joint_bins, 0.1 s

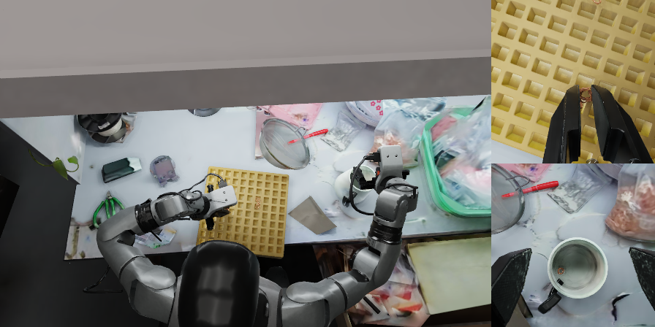R joints -42 -57 -7 13 9 76 51, 361 -321 168, 68 14 -71, 19 -98 -1, 82. L joints -47 54 -47 -29 -53 65 -16, 242 41 57, 18 -55 -82, -94 -34 2, 10. Camera -9 -23 1015, 38 3 -92, 10 -99 1

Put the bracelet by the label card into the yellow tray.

128 128 128 128 128 128 128 255 128 127 128 128 128 129 129 22
